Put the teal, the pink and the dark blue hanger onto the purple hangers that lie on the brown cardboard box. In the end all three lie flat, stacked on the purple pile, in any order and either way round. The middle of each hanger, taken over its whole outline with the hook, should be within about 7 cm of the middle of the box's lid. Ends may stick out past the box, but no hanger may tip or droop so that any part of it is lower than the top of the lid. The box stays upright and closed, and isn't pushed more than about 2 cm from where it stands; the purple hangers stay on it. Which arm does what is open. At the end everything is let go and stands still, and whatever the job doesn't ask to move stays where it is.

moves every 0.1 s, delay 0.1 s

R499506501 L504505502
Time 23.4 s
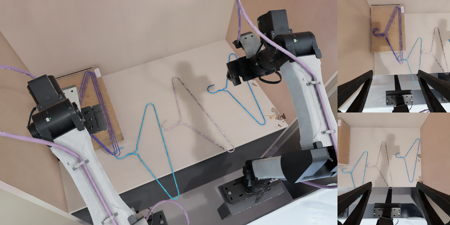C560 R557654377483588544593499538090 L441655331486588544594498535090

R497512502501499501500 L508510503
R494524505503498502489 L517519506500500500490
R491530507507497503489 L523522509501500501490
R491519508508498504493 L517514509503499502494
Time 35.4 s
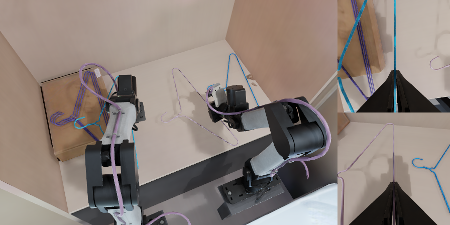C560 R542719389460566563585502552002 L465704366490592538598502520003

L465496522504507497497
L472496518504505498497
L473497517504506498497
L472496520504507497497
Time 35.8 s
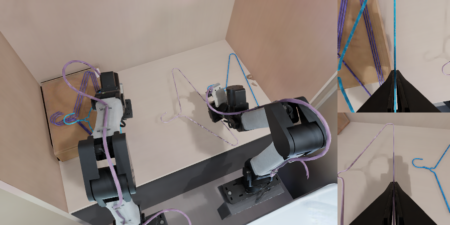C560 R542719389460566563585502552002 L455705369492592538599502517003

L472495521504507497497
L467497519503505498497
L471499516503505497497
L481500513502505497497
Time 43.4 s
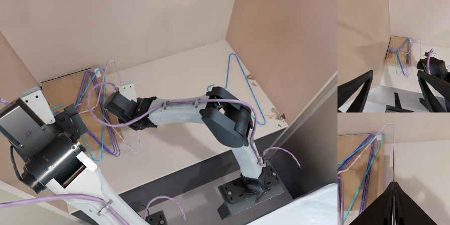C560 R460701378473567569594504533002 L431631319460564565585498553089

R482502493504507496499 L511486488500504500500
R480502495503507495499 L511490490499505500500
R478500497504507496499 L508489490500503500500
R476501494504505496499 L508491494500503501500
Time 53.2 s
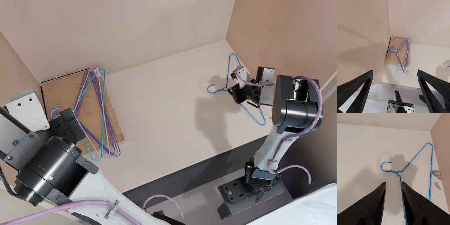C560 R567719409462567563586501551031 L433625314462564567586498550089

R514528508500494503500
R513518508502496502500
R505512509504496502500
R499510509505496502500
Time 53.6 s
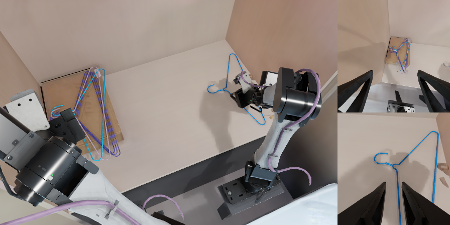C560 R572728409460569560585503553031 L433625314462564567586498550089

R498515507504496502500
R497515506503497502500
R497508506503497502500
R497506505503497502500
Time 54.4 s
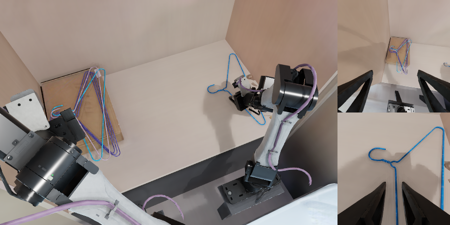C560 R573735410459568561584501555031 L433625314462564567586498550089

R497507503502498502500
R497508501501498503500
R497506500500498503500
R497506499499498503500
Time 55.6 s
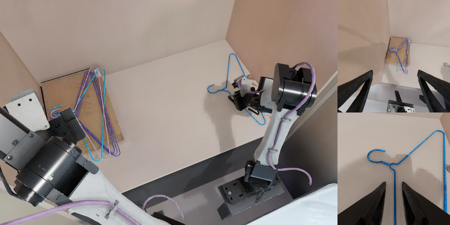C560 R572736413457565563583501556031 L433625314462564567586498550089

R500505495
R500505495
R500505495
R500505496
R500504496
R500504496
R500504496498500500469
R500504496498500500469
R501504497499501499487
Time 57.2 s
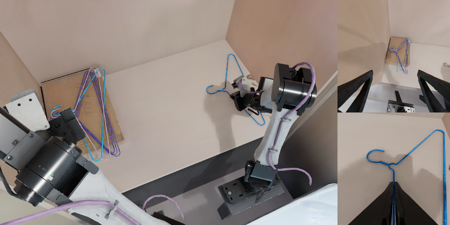C560 R571736412455565562582502557003 L433625314462564567586498550089

R500466498
R497454499
R494448501
R490445505505500501498
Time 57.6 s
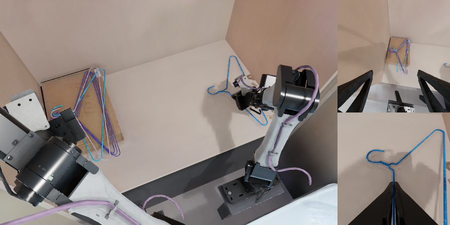C560 R572732409458570558583505555003 L433625314462564567586498550089

R489450509507499501498
R491454512509499501498
R495461516510499500498
R497463519512499500498
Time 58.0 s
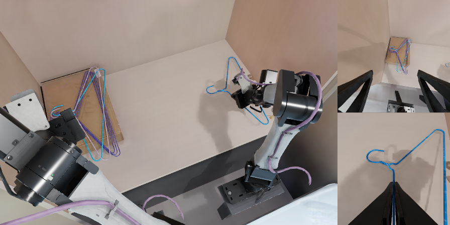C560 R569726405457573554583509555003 L433625314462564567586498550089

R498464522514499500498
R499463525515499500498
R499462526516499499498
R499462526516499499498
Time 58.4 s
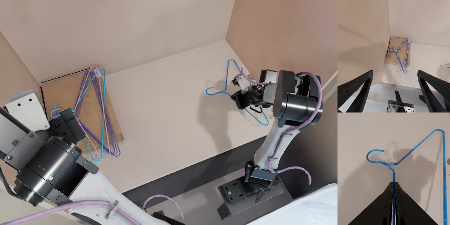C560 R569726404457574552583510554003 L433625314462564567586498550089

R499465524515499499498
R499475519512499500498
R499487511507499500498
R498495504503499501498
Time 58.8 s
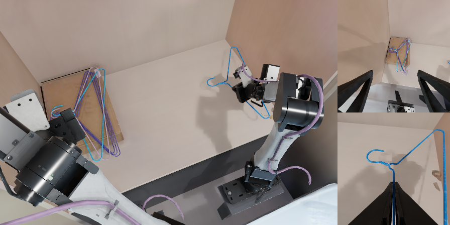C560 R569718410458568560584503555003 L433625314462564567586498550089

R498498501
R498499500
hold
hold
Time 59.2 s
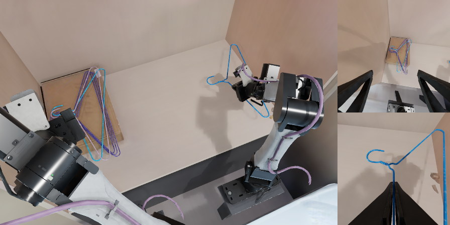C560 R569717410458566562583502555003 L433625314462564567586498550089

hold
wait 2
R494499498
R488496496
R476491492
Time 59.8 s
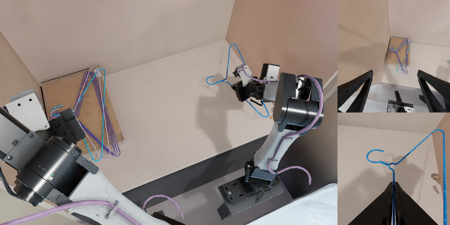C560 R568716410456566561583503556003 L433625314462564567586498550089

R469488488500500499498
R477494488
R478496488498503498498
R478496488497504498498
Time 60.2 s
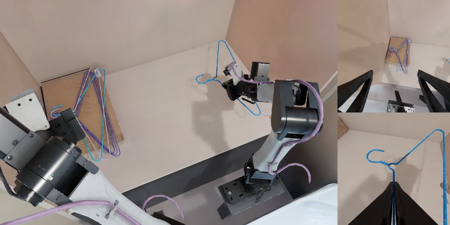C560 R556711408453564560580502560003 L433625314462564567586498550089

R470494485497503498498
R480496489498503498498
R483499488497504498498
R481501487496504497498
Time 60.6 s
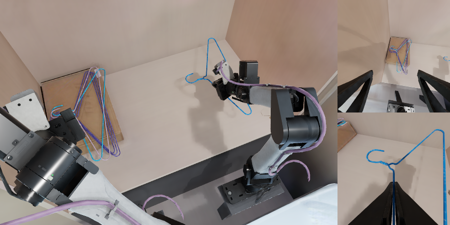C560 R545706406451563560578502562003 L433625314462564567586498550089

R473498484496503497498
R480499487497503497498
R483499489497505497498
R482499490497505497498
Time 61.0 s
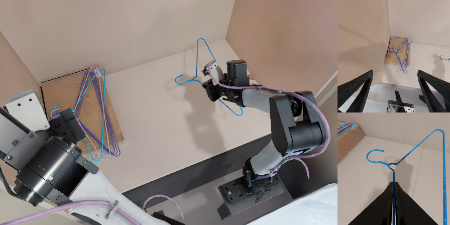C560 R535703402449563558576502565003 L433625314462564567586498550089

R473496487497504497498
R481496492498504497498
R482495495499505497498
R480494497500505497498
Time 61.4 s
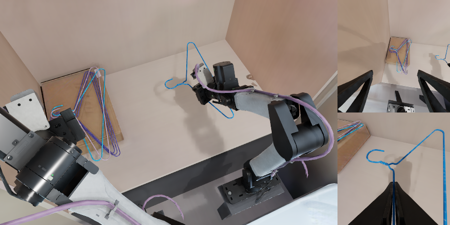C560 R524702397448565555575504567003 L433625314462564567586498550089

R471494494501504497498
R479495496501504498498
R480498498501505497498
R479501498500506497498
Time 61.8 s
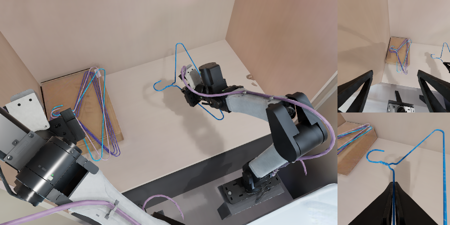C560 R513699393446565554573504569003 L433625314462564567586498550089

R470502495500505497498
R478505498500504497498
R480508499500505496498
R478508499500506496498
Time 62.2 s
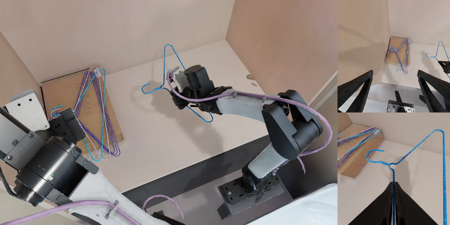C560 R502698389444565552571504570003 L433625314462564567586498550089

R469506497501505497498
R477506498501504497498
R480506500501505497498
R477506501502506497498
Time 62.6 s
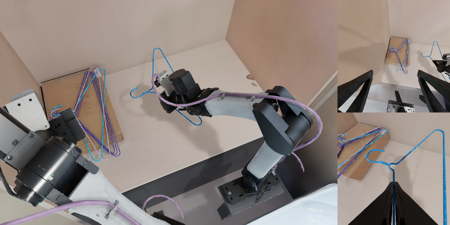C560 R492699385444565551569504572003 L433625314462564567586498550089

R468505498502504497498
R476506499502504497498
R478506500502505497498
R477507500502505497498
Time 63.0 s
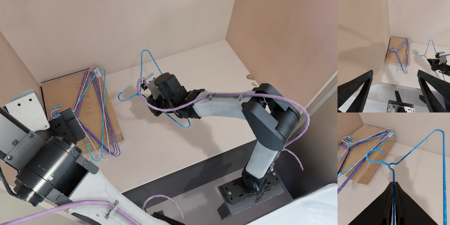C560 R480698382442565550568504573003 L433625314462564567586498550089

R468508497501504496498
R477508498501504496498
R478509499501505496498
R478510499502505496498
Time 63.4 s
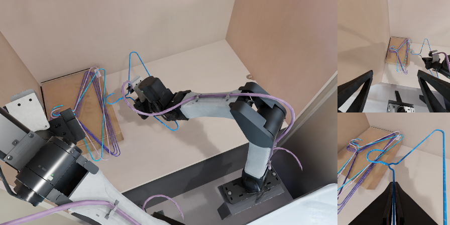C560 R469698379441564549566504575003 L433625314462564567586498550089

R469510497502504496498
R478510498502504496498
R478510499502504496498
R477510500502505495498
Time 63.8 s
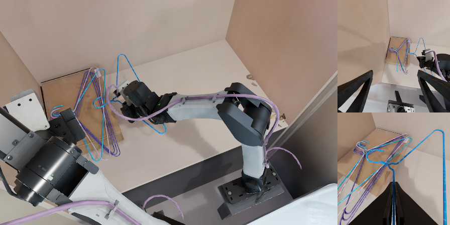C560 R458698375440564547565505576003 L433625314462564567586498550089

R468511497502504495498
R478512498502504495498
R479513497502504495498
R479514499502505495498
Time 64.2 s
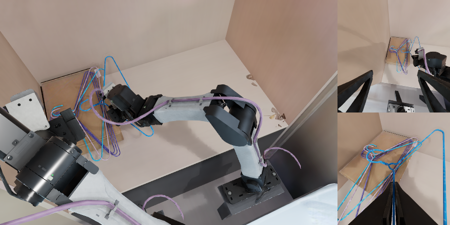C560 R447698371438564546563505578003 L433625314462564567586498550089

R469513498502505495498
R478513498502505495498
R479514498502505495498
R478515499502506494498
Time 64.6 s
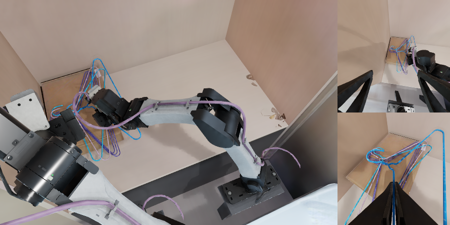C560 R435697368437563546562505578003 L433625314462564567586498550089

R476515500502506494498
R474517498502506494498
R477519497502506493498
R487519502502506494498
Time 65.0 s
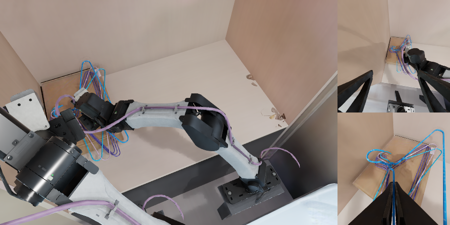C560 R424697365437563545562505578003 L433625314462564567586498550089

R492525507502506493498
R496530512502507493498
R493530515503507494498
R498528512503506494498
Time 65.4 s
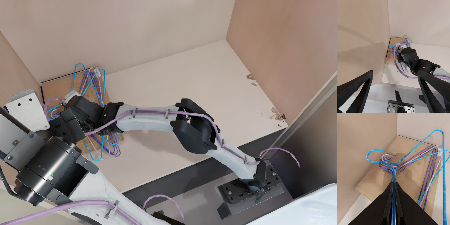C560 R417699364438564545562505578003 L433625314462564567586498550089

R503527512503505494498
R505523512503505495498
R504521513503505496498
R504522514503505496498
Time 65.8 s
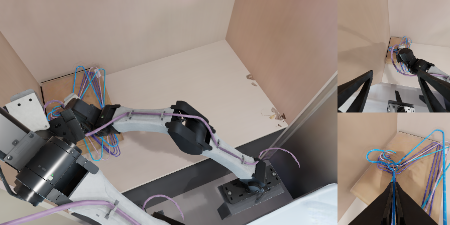C560 R416704364439565545563504578003 L433625314462564567586498550089

R504522514504505497498
R504522514504505497498
R504521513504505498498
R505521513504505497498
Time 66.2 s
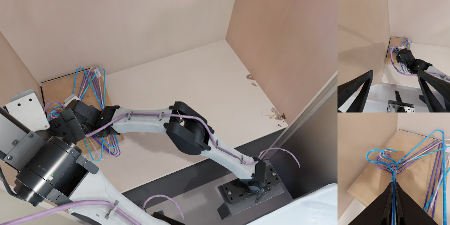C560 R416706365439565545563504578003 L433625314462564567586498550089

R507522513503505496498
R508523513503505496498
R508522513503505495498
R508522512503505495498
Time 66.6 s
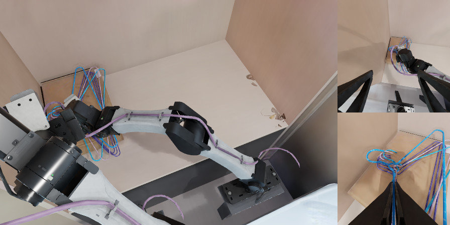C560 R415705365439564546563505578004 L433625314462564567586498550089

R508522512503505495498
R507519510503504496498
R506511507502503497498
R504503505
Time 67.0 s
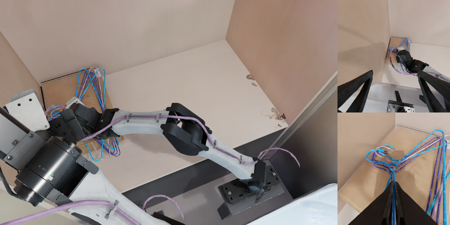C560 R416711366442566548565501576004 L433625314462564567586498550089

R501498504
R501498503
R500498501
hold
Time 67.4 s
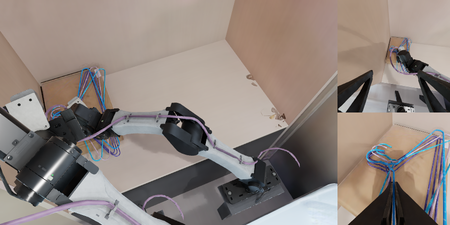C560 R417711367444566550566500575004 L433625314462564567586498550089

R499498499
R499498499
R499498499
R499498499
R499498499
R499498499
R499498499
R499498499
R499499499
R499499499
R499499499
R499499499
R499499499500499501515
R499499499500499501515
R499499499500499500512
hold
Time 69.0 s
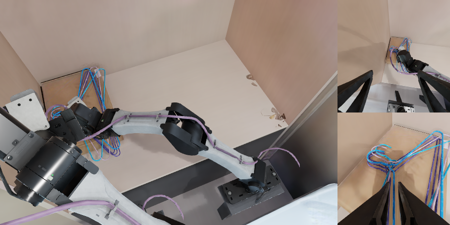C560 R417711367443566550566500575017 L433625314462564567586498550089

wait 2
R501494499
R501489499
R502478498
R502469497
R509455497500501501511
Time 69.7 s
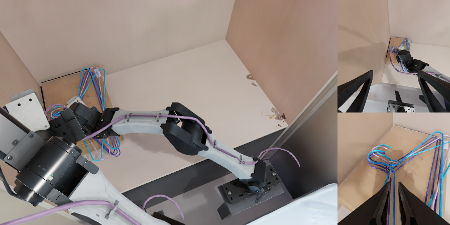C560 R417710367444566549566500575017 L433625314462564567586498550089

R516443497500501501511
R529442498500501502527
R538449499501501502522
R542465499500500500512
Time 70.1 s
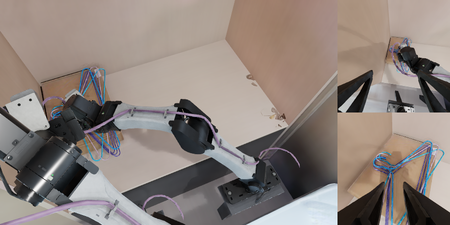C560 R421697366443566549566500575042 L433625314462564567586498550089

R542478503500501500521
R543484505500501501521
R543485504500500501511
R542479503501500503520
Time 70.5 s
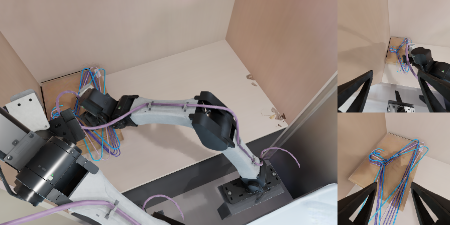C560 R436692366445568549566499575068 L433625314462564567586498550089

R537475503502500504520
R535477502502499504511
R524482502501499504500
R521487502
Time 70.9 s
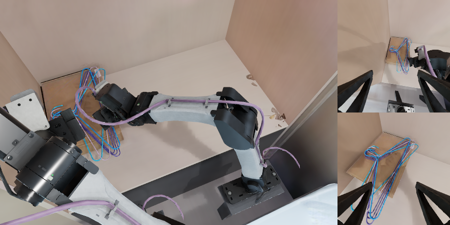C560 R448688367445567550566499575087 L433625314462564567586498550089

R518490501
R520492500
R518491500
R515490500
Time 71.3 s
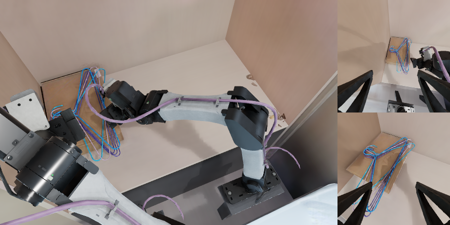C560 R453686367444567549566500575087 L433625314462564567586498550089

R511491500
R511493500
R512494500
R514494500
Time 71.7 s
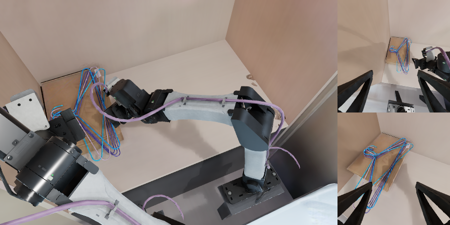C560 R456685367443566549566500575087 L433625314462564567586498550089

R513493501
R509492501
R506494500
R505495500
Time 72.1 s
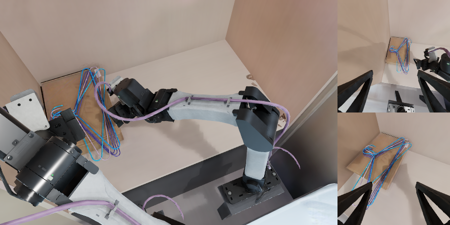C560 R458684368443566549566500575087 L433625314462564567586498550089

R505496499
R505496499
R504496500
R502496501
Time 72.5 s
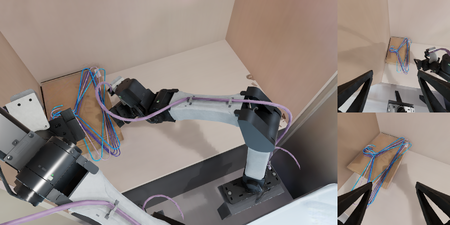C560 R459684367443566549566501575087 L433625314462564567586498550089

hold
hold
hold
hold
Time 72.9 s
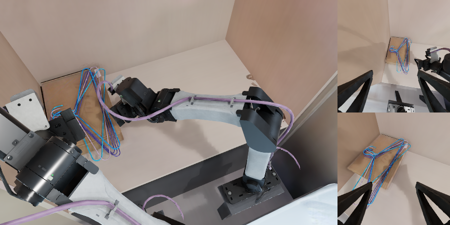C560 R459683367443565549566501575087 L433625314462564567586498550089

hold
hold
hold
hold
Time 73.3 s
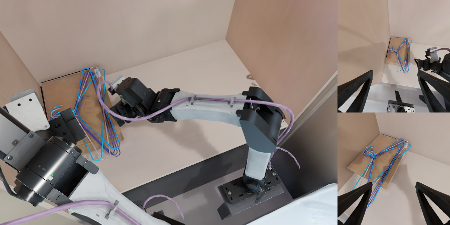C560 R459683367443565549566501575087 L433625314462564567586498550089

hold
hold
hold
hold
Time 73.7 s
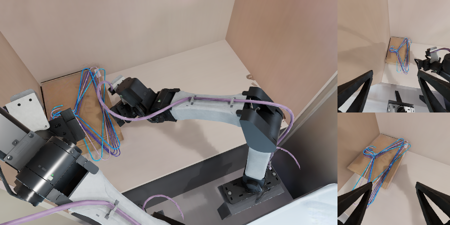C560 R459683367443565549566501575087 L433625314462564567586498550089

hold
hold
hold
hold
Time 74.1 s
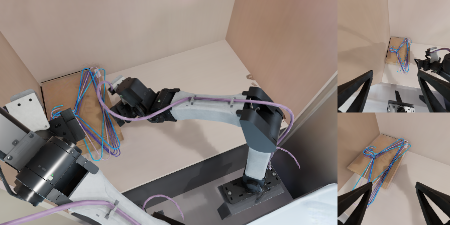C560 R459683367443565549566501575087 L433625314462564567586498550089

done
